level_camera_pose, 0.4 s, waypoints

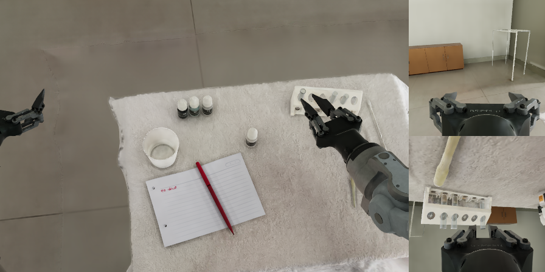R 207 889 504, -38 37 85, -92 -3 -40, 23. L -359 862 523, 15 27 95, 99 2 -16, 102. Camera 957, 0 90 43, 100 0 0
R552722376462537585408497460023 L410715381515527595599502484102

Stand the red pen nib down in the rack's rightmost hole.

R554720364476550583405472490030
